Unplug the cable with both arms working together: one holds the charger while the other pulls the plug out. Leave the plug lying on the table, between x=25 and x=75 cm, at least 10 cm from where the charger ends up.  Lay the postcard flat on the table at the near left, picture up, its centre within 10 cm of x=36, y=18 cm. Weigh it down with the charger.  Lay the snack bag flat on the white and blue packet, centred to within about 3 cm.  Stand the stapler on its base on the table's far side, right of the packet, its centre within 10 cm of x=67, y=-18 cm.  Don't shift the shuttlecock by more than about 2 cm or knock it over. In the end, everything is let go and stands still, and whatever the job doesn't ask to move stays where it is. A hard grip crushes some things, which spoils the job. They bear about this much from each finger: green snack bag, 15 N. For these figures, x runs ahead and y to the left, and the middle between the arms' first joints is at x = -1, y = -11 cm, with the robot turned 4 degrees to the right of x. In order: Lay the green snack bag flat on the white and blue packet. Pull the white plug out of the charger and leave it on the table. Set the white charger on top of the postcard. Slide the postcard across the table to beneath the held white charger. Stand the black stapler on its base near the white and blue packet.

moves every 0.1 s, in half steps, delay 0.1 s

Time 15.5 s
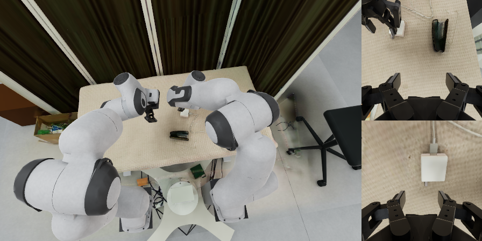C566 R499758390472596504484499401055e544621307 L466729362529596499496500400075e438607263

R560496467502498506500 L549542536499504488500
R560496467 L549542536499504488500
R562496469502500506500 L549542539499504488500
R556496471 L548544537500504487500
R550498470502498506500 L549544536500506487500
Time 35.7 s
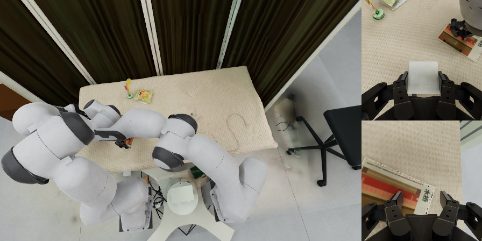C566 R418766333536588467511461408062e494663305 L373748358549585521540500408045e413617287

R498482494
R503512498
R500508500
R497496500
hold
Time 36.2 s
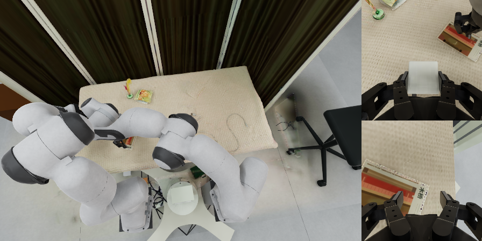C566 R418762332536588467511461408062e495660304 L373748358549585521540500408045e413617287

hold
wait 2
R522496503503504500500
R548492507505508504500
R567486510509508508500
R570486507507508510500
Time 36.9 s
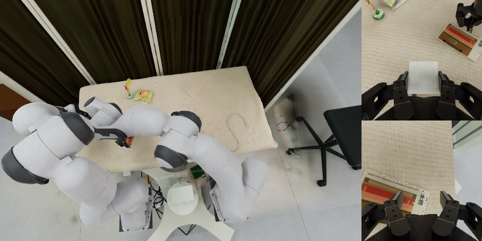C566 R424761333533589468508464407062e498653304 L373748358549585521540500408045e413617287

R566492505509508508500
R565494507509508508500
R566494508509508508500
R566492505507508510500
R566496505507508510500
